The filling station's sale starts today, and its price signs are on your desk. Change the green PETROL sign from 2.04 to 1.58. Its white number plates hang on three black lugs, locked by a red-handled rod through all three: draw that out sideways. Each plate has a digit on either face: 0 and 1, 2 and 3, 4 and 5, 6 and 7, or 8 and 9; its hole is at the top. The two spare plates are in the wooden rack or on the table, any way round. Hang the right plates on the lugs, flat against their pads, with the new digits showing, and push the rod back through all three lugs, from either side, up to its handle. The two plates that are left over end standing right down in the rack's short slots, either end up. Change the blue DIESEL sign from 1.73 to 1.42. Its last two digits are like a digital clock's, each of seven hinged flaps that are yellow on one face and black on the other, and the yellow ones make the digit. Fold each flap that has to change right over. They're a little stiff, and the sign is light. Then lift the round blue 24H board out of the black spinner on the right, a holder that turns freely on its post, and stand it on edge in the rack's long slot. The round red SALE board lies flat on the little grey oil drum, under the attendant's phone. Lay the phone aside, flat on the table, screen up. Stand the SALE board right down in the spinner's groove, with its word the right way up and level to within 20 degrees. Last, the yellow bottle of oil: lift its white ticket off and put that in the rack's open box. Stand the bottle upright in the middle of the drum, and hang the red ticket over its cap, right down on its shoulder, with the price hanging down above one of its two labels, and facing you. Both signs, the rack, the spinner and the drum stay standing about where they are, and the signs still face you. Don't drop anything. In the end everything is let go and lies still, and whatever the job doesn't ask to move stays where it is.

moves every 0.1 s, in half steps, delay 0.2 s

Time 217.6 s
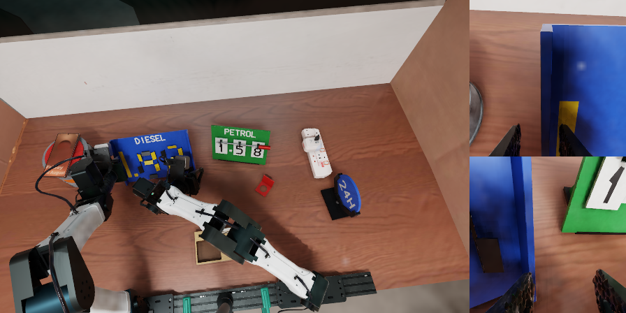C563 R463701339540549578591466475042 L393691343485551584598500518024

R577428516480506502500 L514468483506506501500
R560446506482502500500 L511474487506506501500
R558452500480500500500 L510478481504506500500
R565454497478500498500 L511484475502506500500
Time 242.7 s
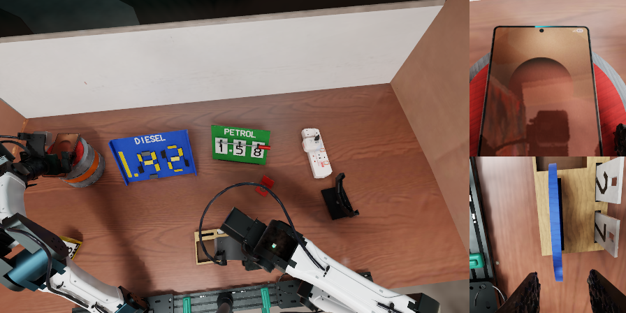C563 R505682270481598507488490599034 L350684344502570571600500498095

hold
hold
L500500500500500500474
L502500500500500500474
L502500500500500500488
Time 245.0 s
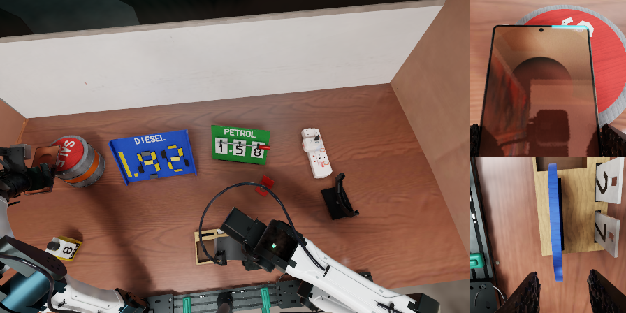C563 R505682270481598507488490599034 L345676326490572568599499515077

L450470420506470505490
L458466437508476505490
L465482450506480505490
L470502461506482503490
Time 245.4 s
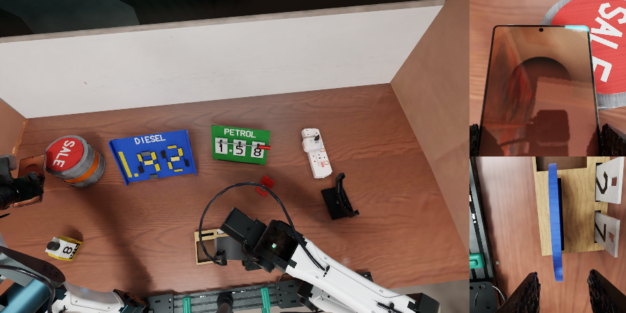C563 R505682270481598507488490599034 L338676317482573566596499527077

L467524456504482500490
L461534452502480498490
L465548454502482500490
L470564461502484498490
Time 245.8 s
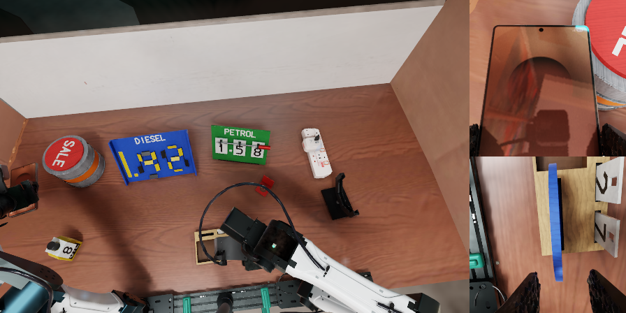C563 R505682270481598507488490599034 L333680311475572565593500536077

L480584462498486496490
L487564470499488494490
L493564471499490494490
L495558475502492498490
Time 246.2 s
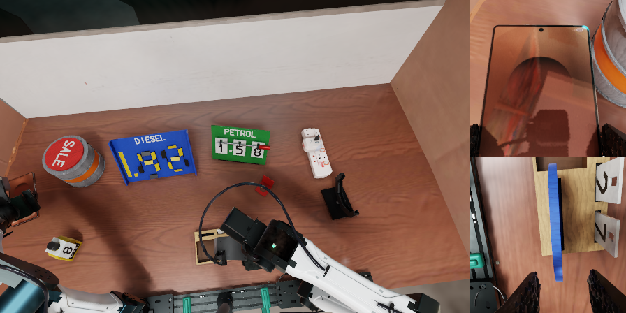C563 R505682270481598507488490599034 L328690307470571564590501543077

L497562474500492498490
L501564472499494494490
L500546478498494496490
L494532483
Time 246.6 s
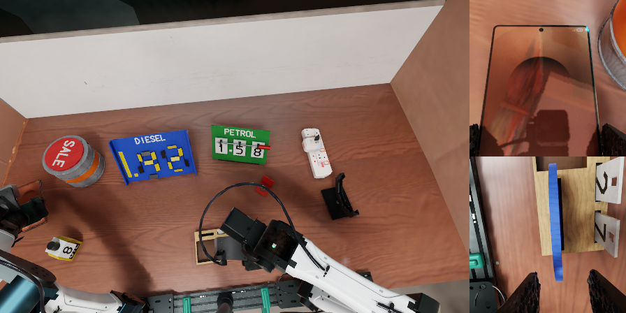C563 R505682270481598507488490599034 L328700305468571563589500545077

L491524487
L491524487502496500490
L494526485
L496524485
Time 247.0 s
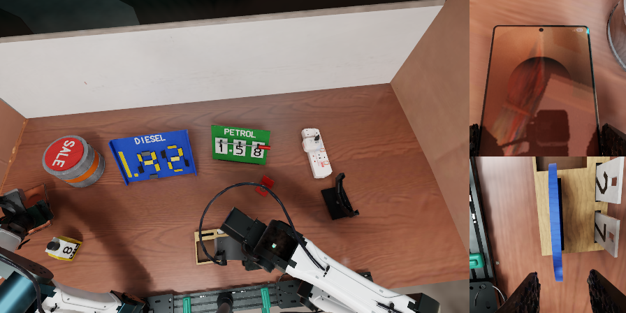C563 R505682270481598507488490599034 L328706304467571562589501546077

L494522485502496500490
L493520487
L494520485
L496514485
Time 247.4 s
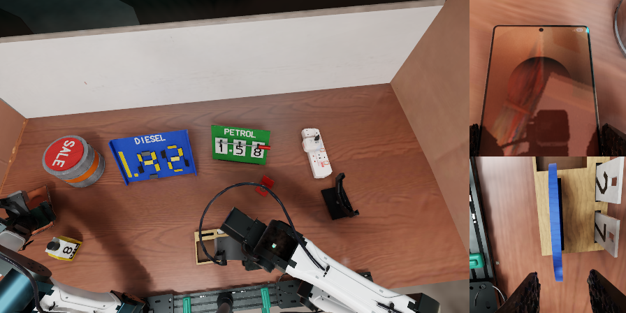C563 R505682270481598507488490599034 L327709304466570563589501546077

L496508485
L495502487
L495502487
L495502487
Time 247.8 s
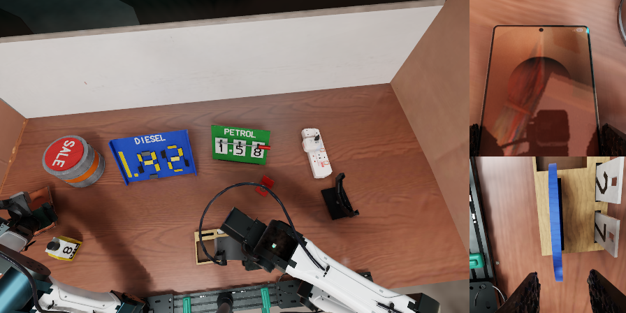C563 R505682270481598507488490599034 L327711304466570563588501547077

L497502490
L499500494
hold
hold
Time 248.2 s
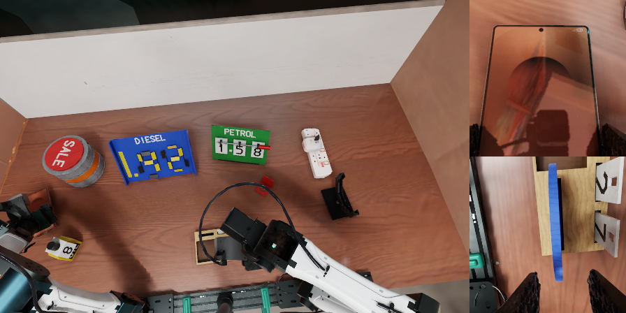C563 R505682270481598507488490599034 L327712302466570562588501548077

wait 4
L500496502
hold
hold
L500496502
L500506502
L500514502
L500522500
L504532498
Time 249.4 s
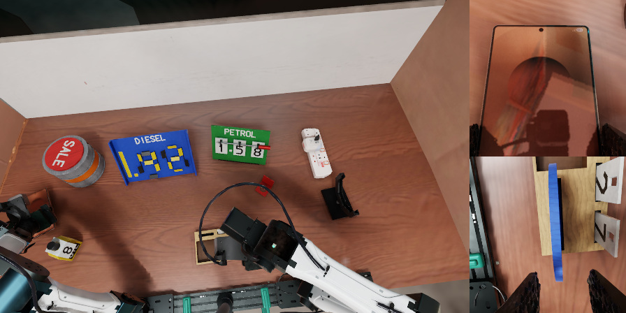C563 R505682270481598507488490599034 L326711302465570563588501548077

L506534497
L506532499
L504528498
L504526498
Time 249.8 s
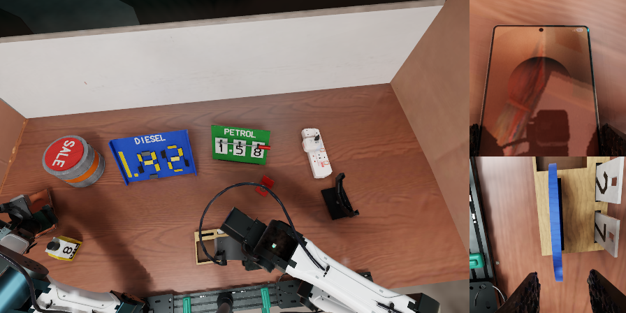C563 R505682270481598507488490599034 L326714302465569563588501548077

L504522498
L504518498
L504514498
L504512498
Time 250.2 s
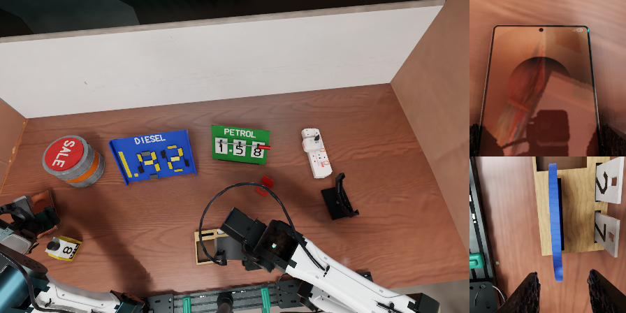C563 R505682270481598507488490599034 L326716302465569563588501548077

L504512498
L504512498
L502512500
L502508500
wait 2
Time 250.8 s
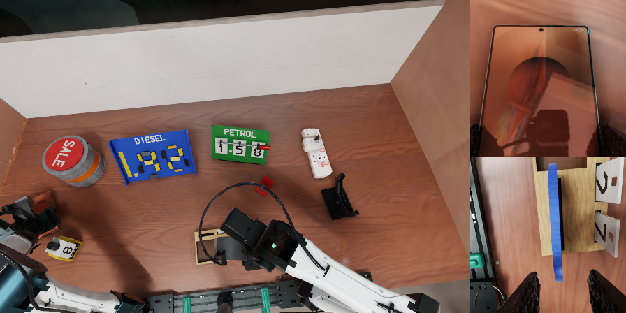C563 R505682270481598507488490599034 L327717302466570562588500548077

hold
L502490502502502502519
L504478504504504504519
L509470495502504502512
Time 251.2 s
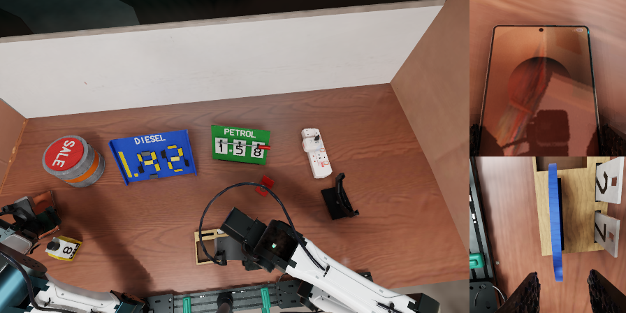C563 R505682270481598507488490599034 L327717302466570563588500548080

L514464483
L519442470
L520424460499502506500
L513392493499502512500
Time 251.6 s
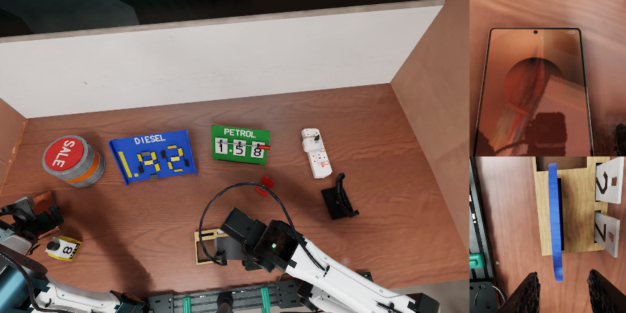C563 R505682270481598507488490599034 L328716301467570564588499547095

L505370529498502514500
L514358560496502518500
L521344581496500522500
L542350581496498522490
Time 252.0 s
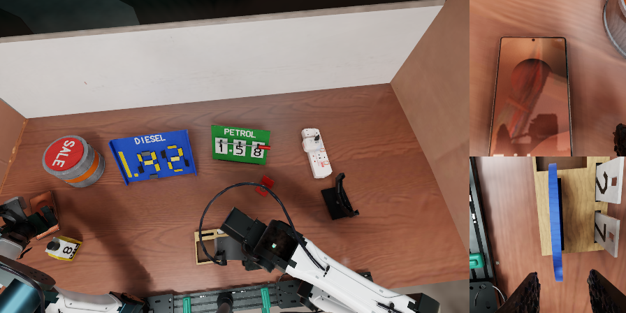C563 R505682270481598507488490599034 L331703300468571563588499547095

L548362576496496522490
L555380570496492522486
L559390569498490522490
L555408564498490520485
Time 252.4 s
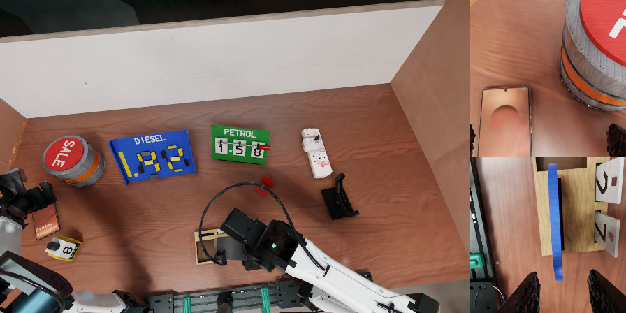C563 R505682270481598507488490599034 L340684314466570563591506542083

L546420557500488518489
L537430552500488518495
L532442556502488516494
L527450565502488516494
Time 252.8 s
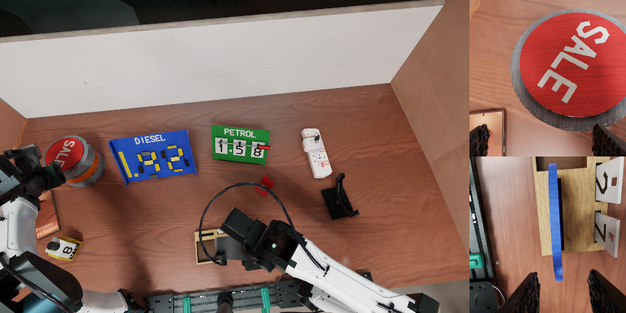C563 R505682270481598507488490599034 L352675326463568563591512540066

L525464571502488514500
L511480549499488512500
L503502549497488510500
L496506552499490510500
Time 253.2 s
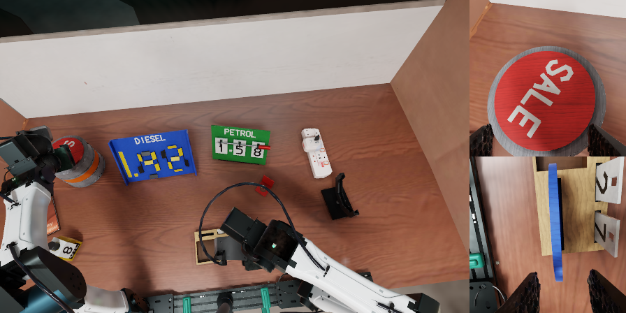C563 R505682270481598507488490599034 L358669338459565564590516541061

L500508558499490508500
L505508551497492508500
L500496534499492508500
L495496524501492508500
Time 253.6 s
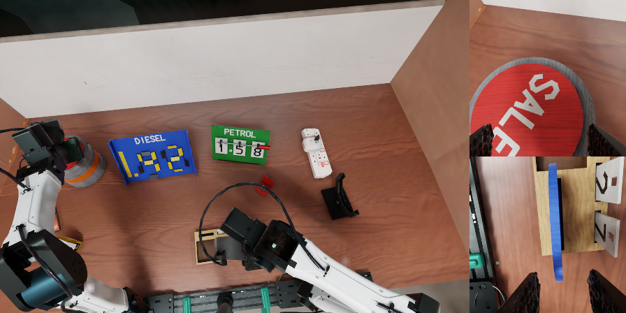C563 R505682270481598507488490599034 L360673346457565563589518542060

L492498519501492508500
L492504517501494506500
L496508518499494506500
L498506516499496506500
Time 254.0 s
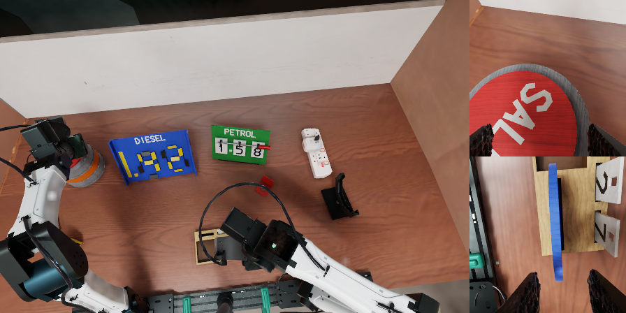C563 R505682270481598507488490599034 L360675349456564562588518544060

L498508514497496506500
L498510514497496506500
L498512514497496506500
L501506510497496506500
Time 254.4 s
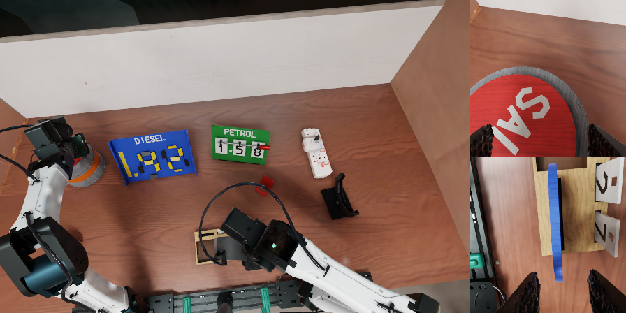C563 R505682270481598507488490599034 L359677351455564563588518544060

L501502506497496506500
L502498504497496506500
L502498504497496506500
L502500504497496506500
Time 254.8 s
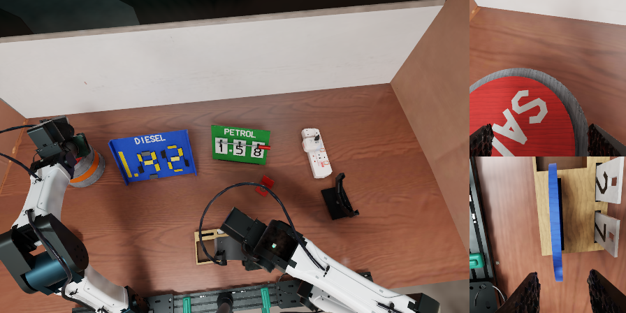C563 R505682270481598507488490599034 L359678352455563563588518544060

L502500504495496506500
L500500502498496504500
hold
L496494500
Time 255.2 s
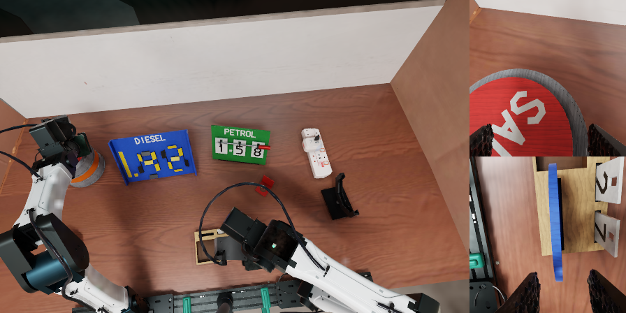C563 R505682270481598507488490599034 L359679352454563562587520544060

L498494502
L500494502
L502496502
hold
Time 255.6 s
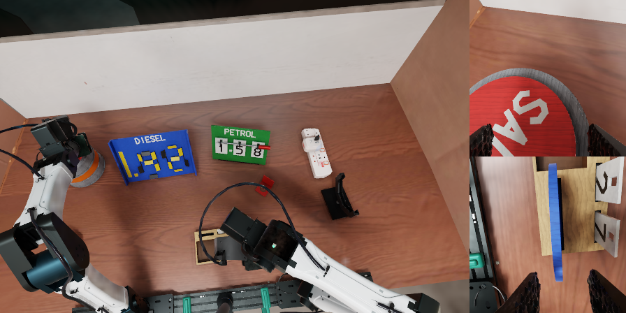C563 R505682270481598507488490599034 L359679352452563561586521545060

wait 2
L500510500
L500518500
L500524500
L500530498
L503532494
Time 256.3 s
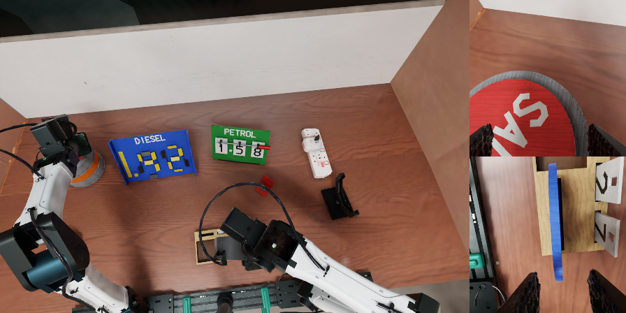C563 R505682270481598507488490599034 L359678353452562562586521546060

L503540490494500497500
L503544488494500497500
L505548488494500497500
L505544488494500497500
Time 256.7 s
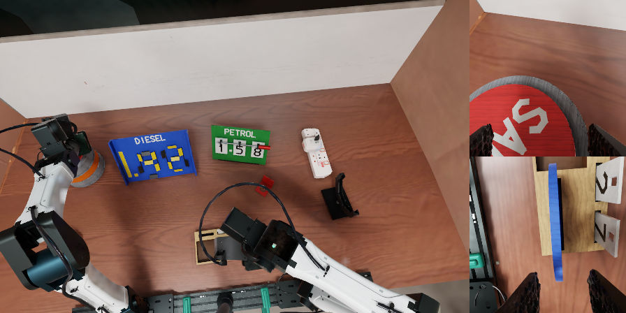C563 R505682270481598507488490599034 L358679354452561563586521546060

L505536488494500497500
L505530488494500497500
L505528488494500497500
L503528488
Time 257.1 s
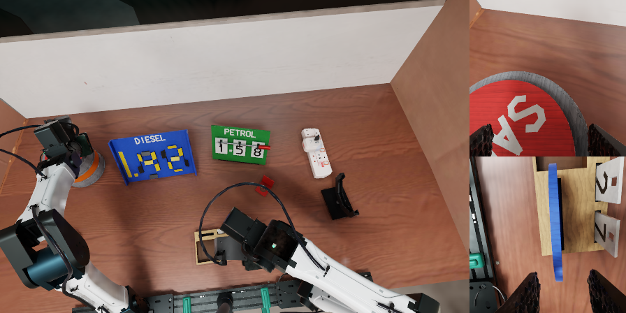C563 R505682270481598507488490599034 L358681354452561563586521546060

L503528488
L503522490
L503514494
L500506498
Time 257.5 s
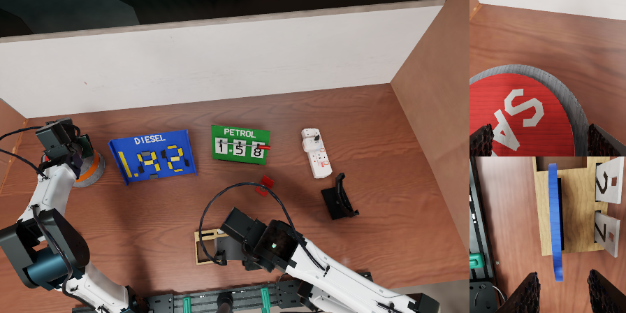C563 R505682270481598507488490599034 L359683353452563561586521546060

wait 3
L487502495
L475502489500502500500
L467502484
L456502477
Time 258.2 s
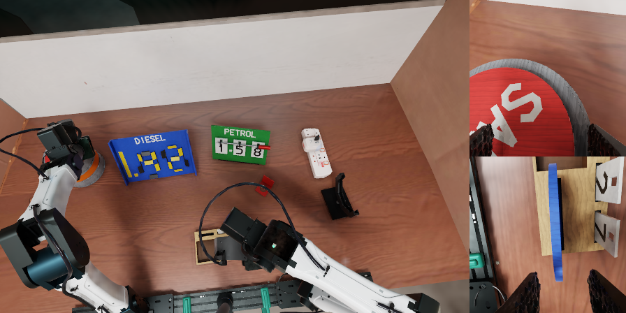C563 R505682270481598507488490599034 L359684352452563561587521545060

L466502482
L471502485
L475502485
L471502485498502500500
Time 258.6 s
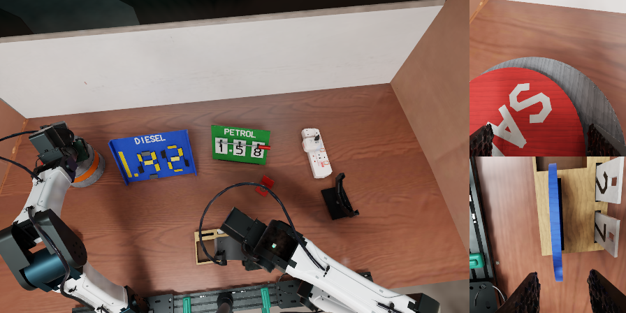C563 R505682270481598507488490599034 L354684350452563561586521546060

L470502483
L471500485
L473500485
L473498487
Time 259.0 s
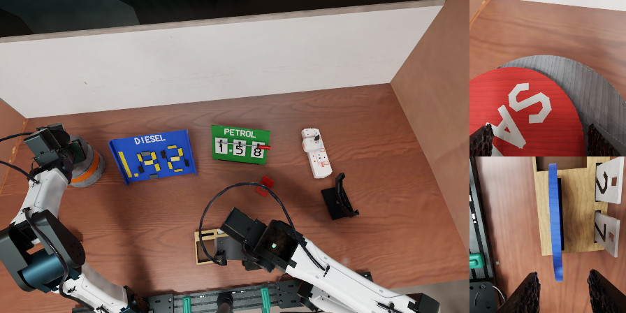C563 R505682270481598507488490599034 L352684349452563561586521546060

L475498487
L481498492
L485496494
L487496495
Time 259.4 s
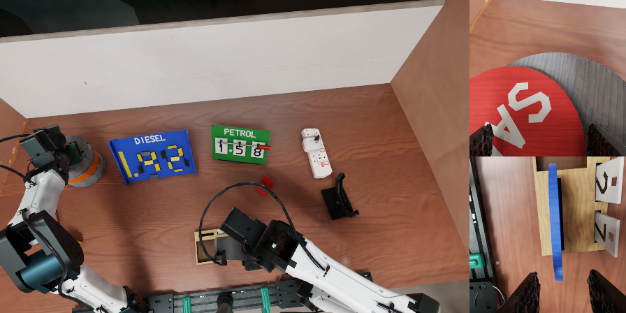C563 R505682270481598507488490599034 L350685347452563561586521546060

L487496495
L487496495
L487496495
L488496497
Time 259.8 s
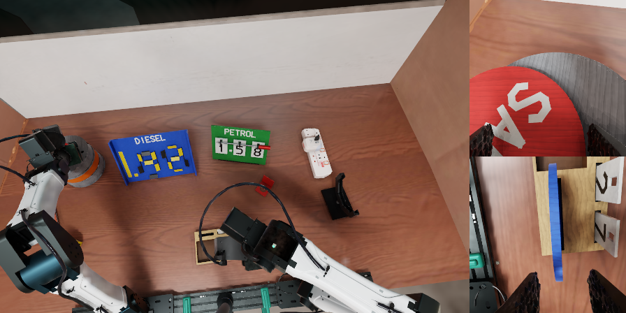C563 R505682270481598507488490599034 L349685347453564561587521545060

L492496497
L496496500
L498496502
L498496502
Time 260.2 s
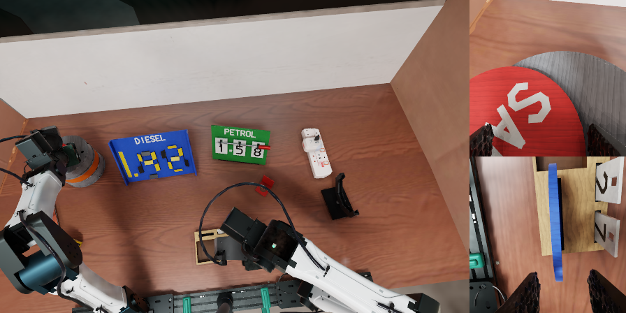C563 R505682270481598507488490599034 L348685347453564561587521545060

hold
hold
hold
hold
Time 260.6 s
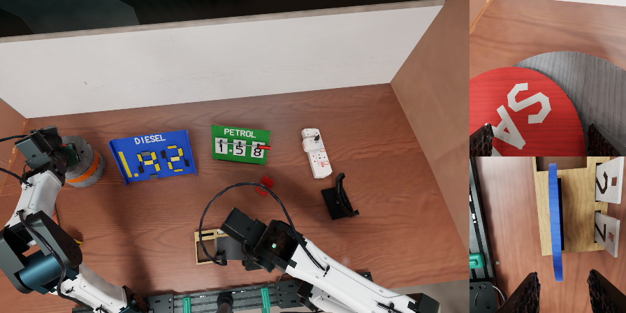C563 R505682270481598507488490599034 L348685347453564561587521545060

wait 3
L513496509502502500500
L526498517502506500500
L534498522502508500500
L536498524500508500500
L540470522506508503500
L538442520511508507500
L531422511515506508500
L525402507519504510500
L521398494523500507500
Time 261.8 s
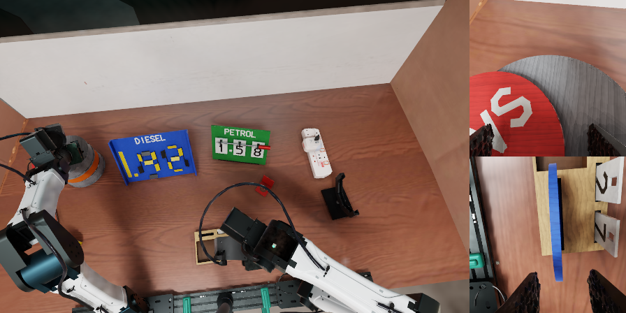C563 R505682270481598507488490599034 L351684349454564562588521543060

L516408482524498501500
L513430475529496489500
L511452471535494478500
L507470471540494466500
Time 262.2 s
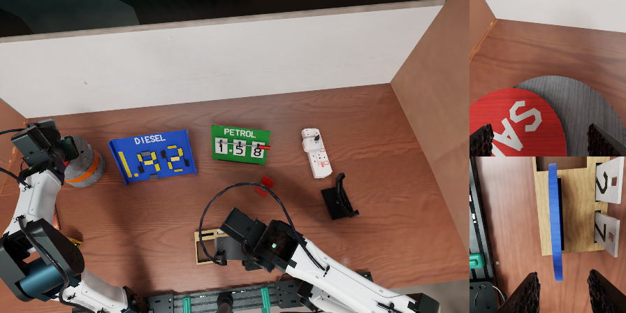C563 R505682270481598507488490599034 L352674348452557567587520545060

L507478473541494460500
L512478479543496458500
L514474481545498459500
L516474480543500456500
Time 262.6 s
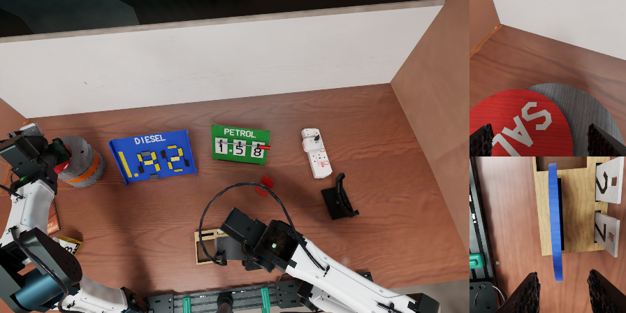C563 R505682270481598507488490599034 L348671345455551573585500552060

L516476478543502454500
L516476478541504454500
L518480480541506454500
L518490480537508452500
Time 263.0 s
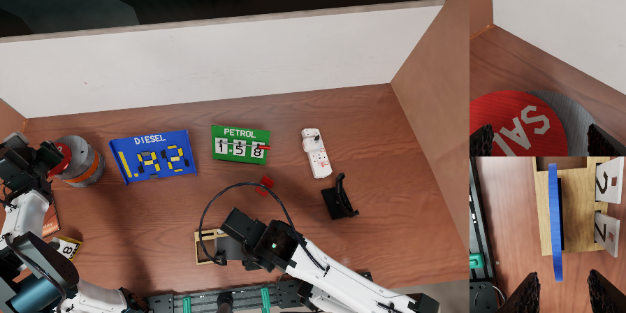C563 R505682270481598507488490599034 L346670342461543581580473553060

L516504478536508450500
L517504476534510447500
L519506474532512445500
L519508472532514445500
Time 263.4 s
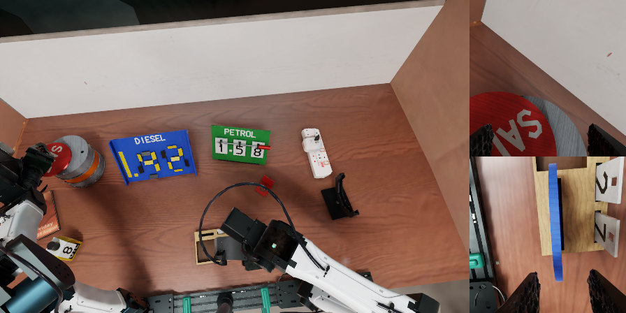C563 R505682270481598507488490599034 L343668339468533589572448546060

L521514472530516445500
L522522468526520442500
L522524466525522440500
L522520462523524440500
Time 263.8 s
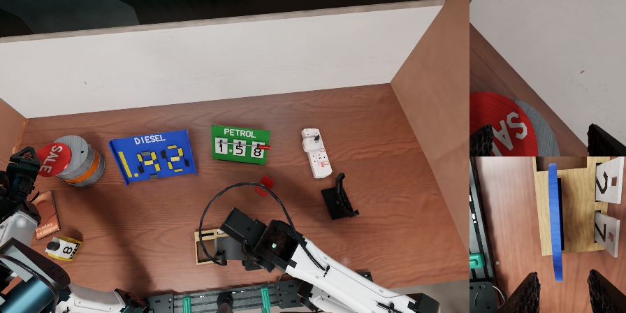C563 R505682270481598507488490599034 L341666335476521595560426532060

L522520460521526440500
L518512460518530442500
L512506459518532444500
L507512456514534443500
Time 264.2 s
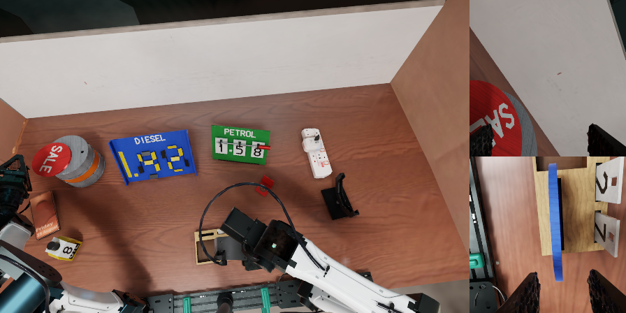C563 R505682270481598507488490599034 L339665329486511598542411516060

L503512456510536443500
L486518460506536446500
L472520463503538450500
L484516476502530462500
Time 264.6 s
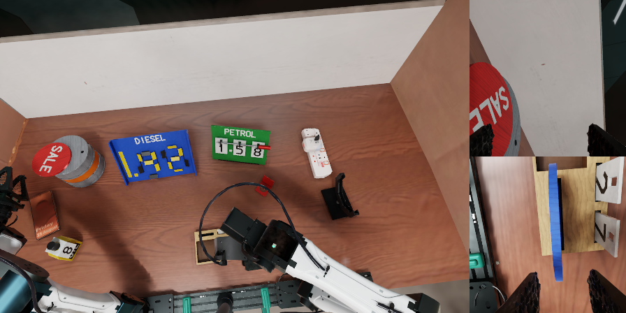C563 R505682270481598507488490599034 L334668322499504600519402504060

L502534486499524474500
L510548497500520484500
L514566502499514492500
L514576500497510490500
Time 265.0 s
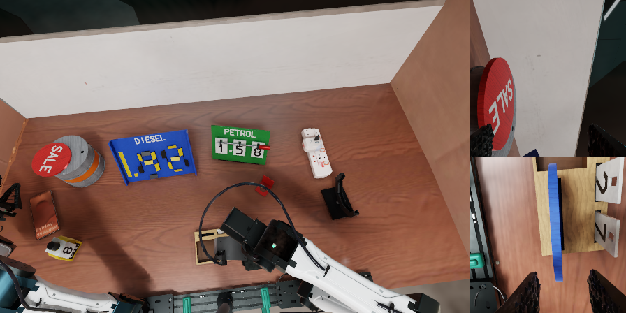C563 R505682270481598507488490599034 L328672317510501600503400501060

L516558500499508494500
L517542510498506496500
L518532520498504496500
L519526528
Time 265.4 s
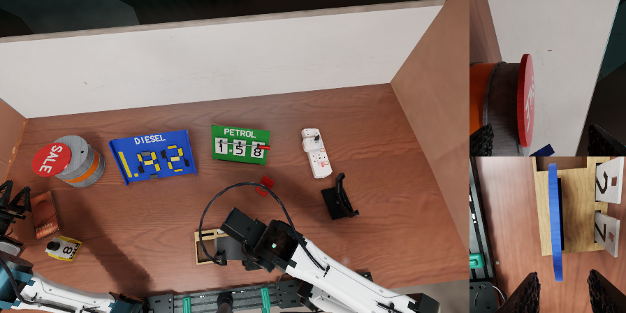C563 R505682270481598507488490599034 L328683318513501599500400501060

L515520526502504502500
L519510532
L517500532
L514496534
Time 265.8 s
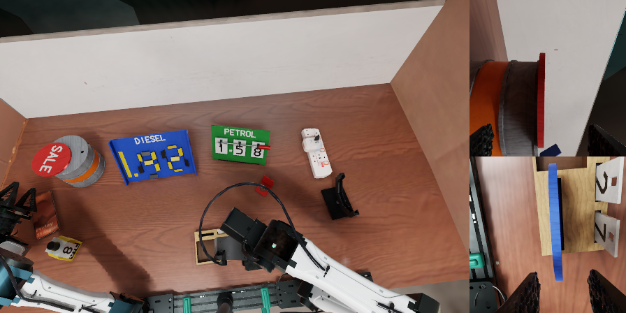C563 R505682270481598507488490599034 L329687319514501599498400502060

L514494534
L514498534
L515500532
L513502526
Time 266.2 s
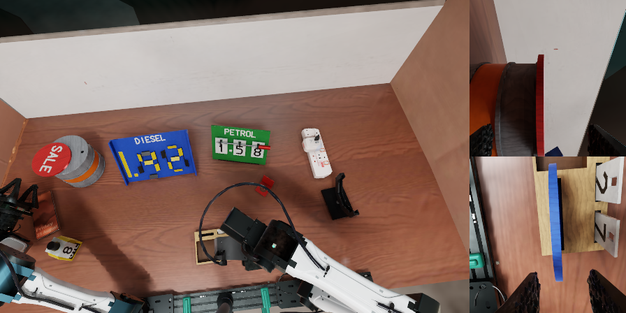C563 R505682270481598507488490599034 L330687322515501599500400501060

L512502519
L510502515
L510502515
L511502513
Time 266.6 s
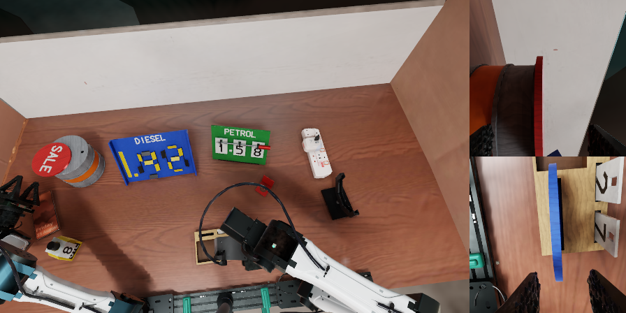C563 R505682270481598507488490599034 L330687324514501599500400501060

L507502509
L502502502
hold
hold
